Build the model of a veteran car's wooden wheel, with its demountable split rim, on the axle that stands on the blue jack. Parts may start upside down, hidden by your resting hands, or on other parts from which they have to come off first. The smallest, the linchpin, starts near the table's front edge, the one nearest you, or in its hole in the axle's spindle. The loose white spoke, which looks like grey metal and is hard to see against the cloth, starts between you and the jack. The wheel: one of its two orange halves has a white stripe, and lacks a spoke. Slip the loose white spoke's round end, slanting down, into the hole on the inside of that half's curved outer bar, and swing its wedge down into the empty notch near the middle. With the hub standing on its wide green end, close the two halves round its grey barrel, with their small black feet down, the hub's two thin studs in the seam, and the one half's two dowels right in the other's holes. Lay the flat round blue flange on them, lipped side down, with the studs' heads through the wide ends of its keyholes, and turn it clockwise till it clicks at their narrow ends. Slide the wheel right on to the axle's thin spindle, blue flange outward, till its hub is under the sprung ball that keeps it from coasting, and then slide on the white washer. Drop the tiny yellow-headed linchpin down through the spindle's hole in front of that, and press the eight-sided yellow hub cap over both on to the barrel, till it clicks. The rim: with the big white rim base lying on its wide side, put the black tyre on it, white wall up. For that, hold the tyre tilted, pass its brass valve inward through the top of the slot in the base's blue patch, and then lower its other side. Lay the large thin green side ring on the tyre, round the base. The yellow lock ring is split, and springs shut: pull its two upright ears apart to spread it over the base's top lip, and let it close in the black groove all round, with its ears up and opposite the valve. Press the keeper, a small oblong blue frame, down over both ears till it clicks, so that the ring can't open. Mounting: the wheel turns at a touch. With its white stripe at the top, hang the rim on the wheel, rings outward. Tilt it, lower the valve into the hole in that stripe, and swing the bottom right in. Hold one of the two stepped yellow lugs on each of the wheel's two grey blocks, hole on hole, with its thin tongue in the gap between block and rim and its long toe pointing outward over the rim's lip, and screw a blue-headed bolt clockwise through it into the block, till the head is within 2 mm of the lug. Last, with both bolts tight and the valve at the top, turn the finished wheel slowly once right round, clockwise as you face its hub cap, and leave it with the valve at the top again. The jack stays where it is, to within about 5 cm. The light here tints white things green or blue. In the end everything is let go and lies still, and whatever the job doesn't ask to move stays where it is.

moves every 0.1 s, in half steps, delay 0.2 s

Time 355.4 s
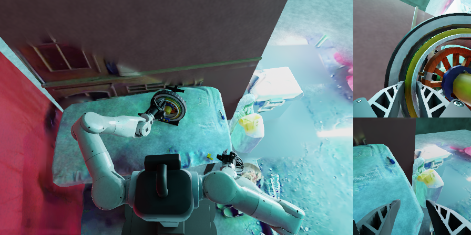C560 R582802369529552581594500467040e605721270 L482767439550520584517593468016e408697353

L499508498
L497504499504500500490
L499502498508500499490
L499506496508500499490
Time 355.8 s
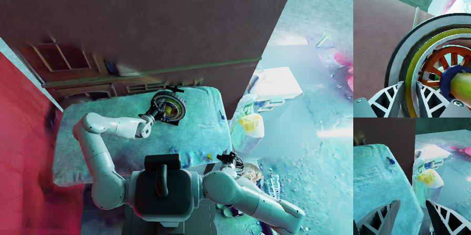C560 R582802369529552581594500467040e605721270 L482768439550516585517594471016e408699354

L499506498508500499490
L497506499508500499490
L499506498508500499490
L499504498507500497490
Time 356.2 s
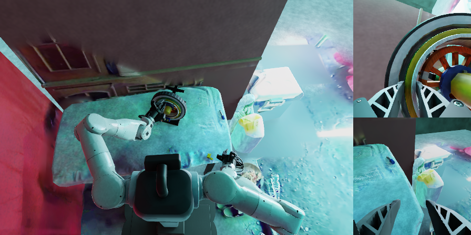C560 R582802369529552581594500467040e605721270 L482768439551510586519596477016e409702354

L499504498507502497490
L499502498508502499490
L497502499508500499490
L499504498508500499490
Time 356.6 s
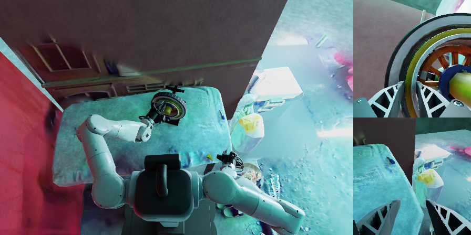C560 R582802369529552581594500467040e605721270 L482769438551505586520596483016e409706355

L500504500508500499490
L500502500508500499490
L500502500507500497490
L500502500507500497490
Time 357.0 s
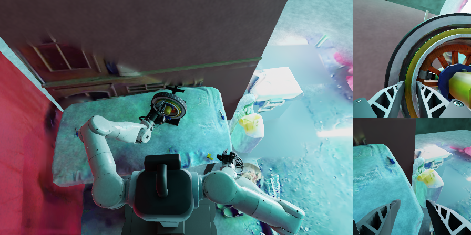C560 R582802369529552581594500467040e605721270 L482770438551499586521597488016e410709355

L500500500508500499490
hold
hold
hold
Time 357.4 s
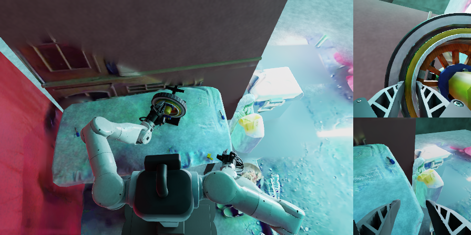C560 R582802369529552581594500467040e605721270 L482770438551495586523597492016e411712356

hold
L501500502
hold
hold
hold
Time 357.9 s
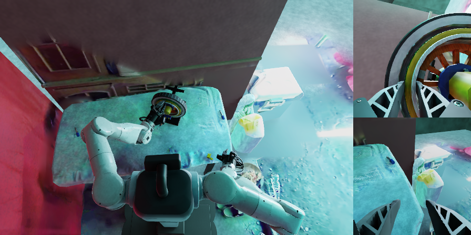C560 R582802369529552581594500467040e605721270 L482770438551494586523597493016e412712356

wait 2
L508498499505500513490
L518496497507500525490
L522496496509500529490
L523498493509502531490
L523500493508502531490
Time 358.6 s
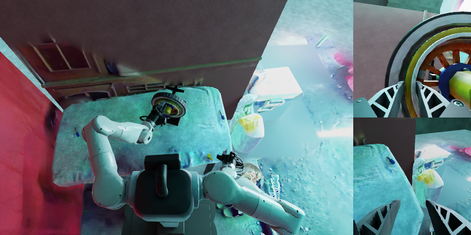C560 R582802369529552581594500467040e605721270 L484770438551496586511599497016e414709357

L521500494508500531490
L521502492508500531490
L521504492508500531490
L521504494508502531490
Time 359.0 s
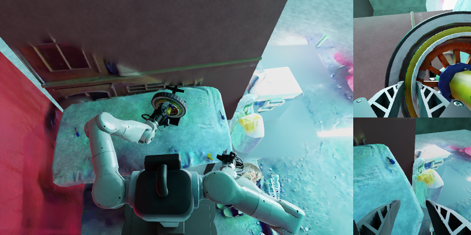C560 R582802369529552581594500467040e605721270 L489769437552503586488599504016e418704358

L519506495507502529490
L511504496504500518490
L509506496504500516490
L511506496506500521490
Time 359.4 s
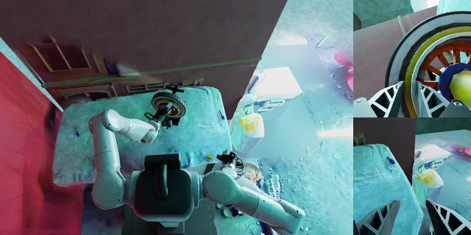C560 R582802369529552581594500467040e605721270 L493770436551509586468594509016e424699359

L511506496505500519490
L509506496504500518490
L509506496504500518490
L509506496504500518490
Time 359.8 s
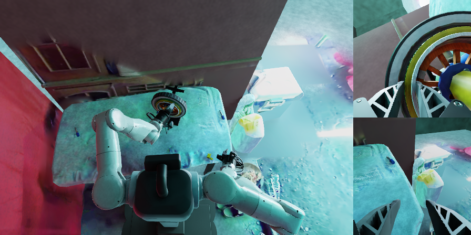C560 R582802369529552581594500467040e605721270 L495771435550512586456589513016e429697360

L507506497503500514490
L506506498502500512490
L506506498502500512490
L506506498502500512490e532486499
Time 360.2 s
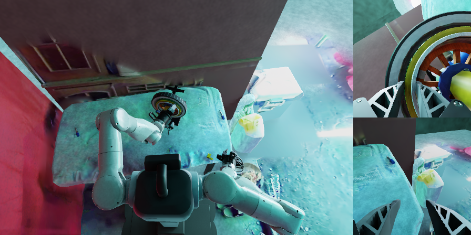C560 R582802369529552581594500467040e605721270 L497772434549514586448584516016e433696360

L504506499502500512490e535486497
L504506499502500512490
L504504499502500510490
L504504499502500510490
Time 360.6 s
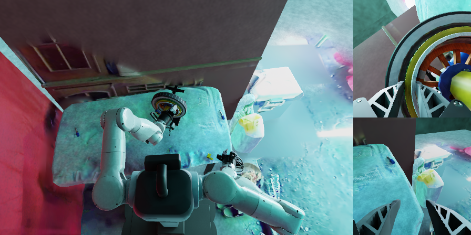C560 R582802369529552581594500467040e605721270 L498773434547516587440578518016e439694360

L504506499504500511490
L504506499504500511490
L502506499502500512490e537490495
L502506499502500512490e540488493
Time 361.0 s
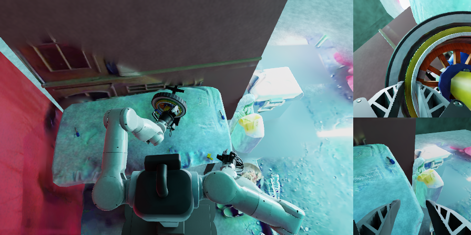C560 R582802369529552581594500467040e605721270 L499774434546518587435573520016e443692360

L504504499502500512490
L500502500502498506490
hold
hold
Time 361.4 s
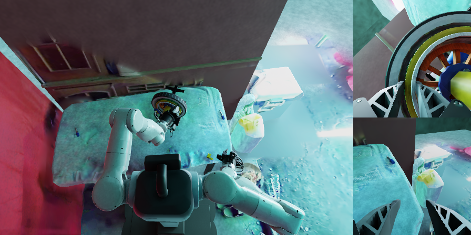C560 R582802369529552581594500467040e605721270 L500775433545520587430568521016e449691359

hold
hold
L498500501500500500514
L498500501500500500508
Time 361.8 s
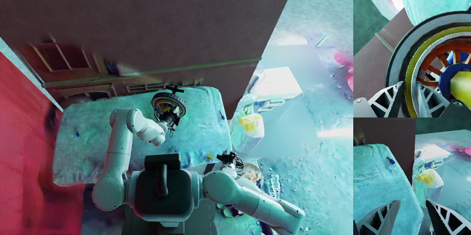C560 R582802369529552581594500467040e605721270 L500775433545520587429568521016e449691359

hold
hold
hold
hold
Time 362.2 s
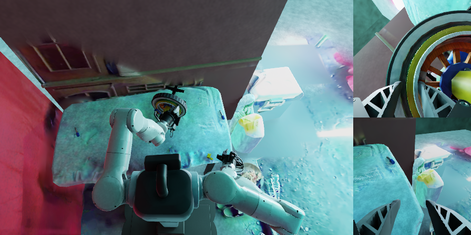C560 R582802369529552581594500467040e605721270 L500775433545519587430568521024e449691359

L494500489
L488498479
L490498480
L494498483498500501504
L494496483e511488496
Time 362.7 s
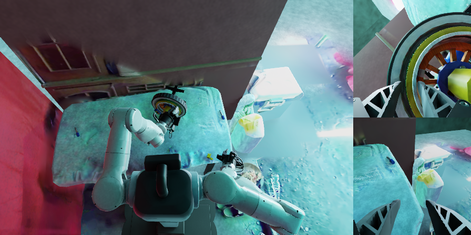C560 R582802369529552581594500467040e605721270 L499775431545519587429568521024e448690359

L491496482e513488495
L493500481
L494500483
L493498488
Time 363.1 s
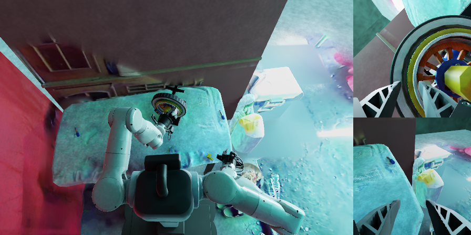C560 R582802369529552581594500467040e605721270 L497774428545520587429568521027e448688358

L494498489
L494496489e518492496
L495498491e524492495
L498500490500502500518
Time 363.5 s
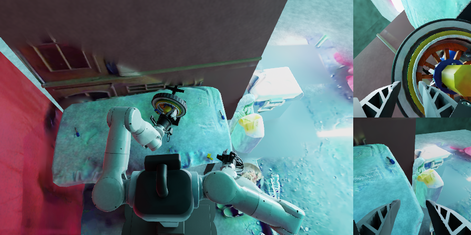C560 R582802369529552581594500467040e605721270 L496773425545520587429568521027e448687358

L496500491500500500518
L495500493500500500510
L496498495
L495498493e518494496
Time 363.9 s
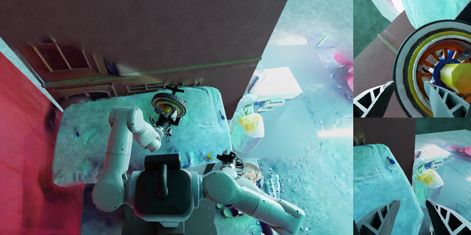C560 R582802369529552581594500467040e605721270 L495773424545520587429568521043e450686357

L495498493e521494494
L499500492
L497500493
L496500491
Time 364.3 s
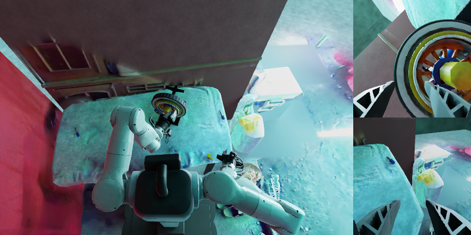C560 R582802369529552581594500467040e605721270 L495773422545519587430568521045e452685357

L495500493
L495500493e511496496
L495498493e516496496
L500500496
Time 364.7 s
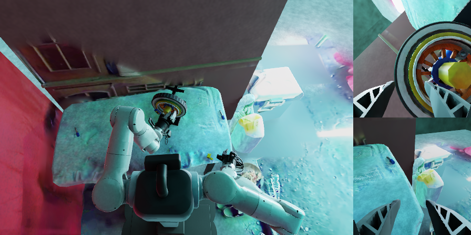C560 R582802369529552581594500467040e605721270 L494772421545520587430568521045e452685356

hold
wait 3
L500468500
L500434500
L502418499
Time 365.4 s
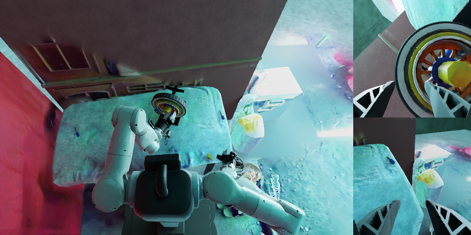C560 R582802369529552581594500467040e605721270 L493771420545520587429568521045e453682355

L502422495
L502422495
L503422497
L502454499
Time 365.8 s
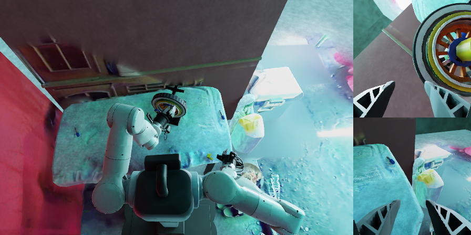C560 R582802369529552581594500467040e605721270 L493755421545520587429568521045e454669348

L499486498
hold
hold
L495502504497496497500e494502502
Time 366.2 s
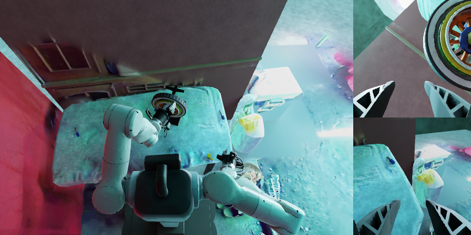C560 R582802369529552581594500467040e605721270 L493747420545520587429568521045e454662342

L477512517489486489500e482506509
L453526533480474475500e465514520
L429546544471464464500e445524529
L407566548463454454500e429532533
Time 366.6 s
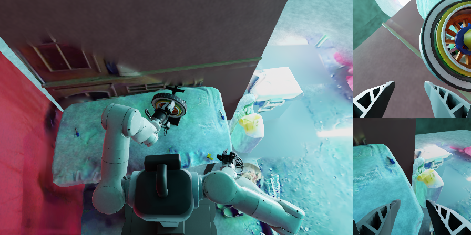C560 R582802369529552581594500467040e605721270 L490749423540522589433573512045e451662343

L390586544455446444500e417542534
L380606535451440433500e402552530
L374622522452436424500e394566525
L368634507454432419500e390576516
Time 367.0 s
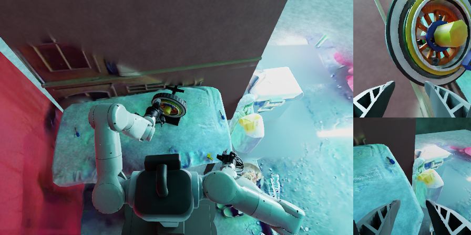C560 R582802369529552581594500467040e605721270 L472762431520536591460588474045e438668349

L365636493457430416500e387584502
L361632484467426412500e386588487
L348622478478424414500e391592473
L332610469490422423500e396590456
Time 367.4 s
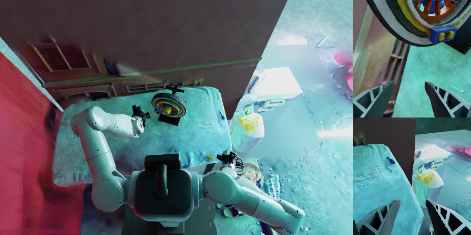C560 R582802369529552581594500467040e605721270 L441792432505561579546569444045e412685351

L312592462501420434500e405584442
L297578449510424443500e417574433
L282560433516426458500e427564427
L275544414520430473500e439552423
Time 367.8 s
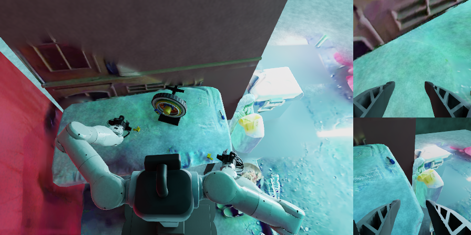C560 R582802369529552581594500467040e605721270 L404813425497563577596524485045e391703341

L289526405521438483500e451542427
L308514399521448492500e462530433
L341502408517458500500e472522444
L384498426511470502500e482514458
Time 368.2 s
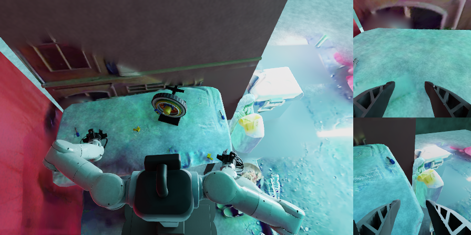C560 R582802369529552581594500467040e605721270 L364821410473556578595504530045e379712328

L434496456507482502500e489508476
L476500481503494501500e497504493
L497500497
hold
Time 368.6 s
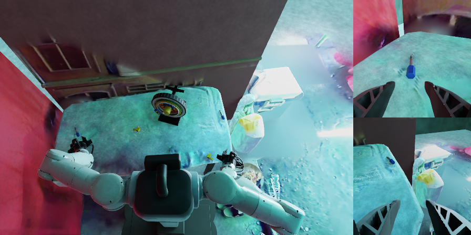C560 R582802369529552581594500467040e605721270 L338820395455548575585500552045e375716319

hold
hold
R476516492501500502510
R451532484501500502510
R451532484500500500505
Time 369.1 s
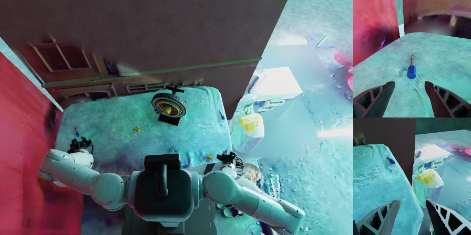C560 R581803369529552581594500466043e605722270 L338820395454548575585500552045e375716319

R452532486500500500511
R447538484500500500511
R454534485501500502506
R453532484499500503508
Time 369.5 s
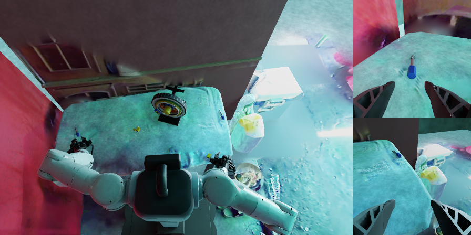C560 R571809365529551581594500466057e602731271 L338820395454548575585500552045e375716319

R451534484500500500507
R454532485
R475520490
R482514492
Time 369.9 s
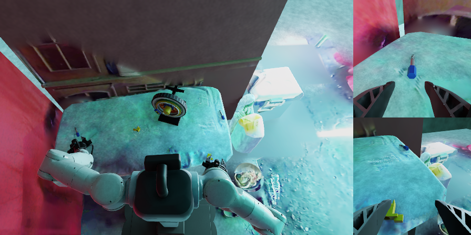C560 R562816362528551581594501467067e596742267 L338820395454548575585500552045e375716319

R480516493
R478518491
R483514494
R485510495
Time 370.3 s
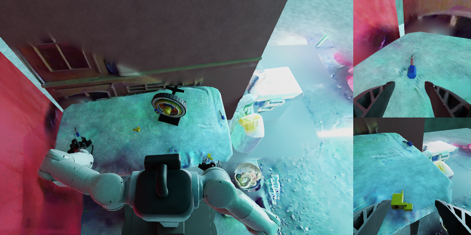C560 R557819360528551581594501467067e591746265 L338821395454548575585500552045e375716319

R490508495
R492508495
R492508495
R490508497
